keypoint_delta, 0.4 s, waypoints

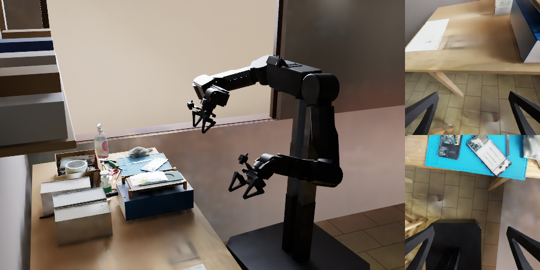R -15 668 1930, -38 91 -18, -43 0 90, 99. L 134 740 1405, -72 51 -47, -46 17 87, 99. Base. Camera 853, 0 34 94, 100 0 0

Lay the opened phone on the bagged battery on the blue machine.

R500500499497501502501500503 L500500500500501502498501501 B521497506
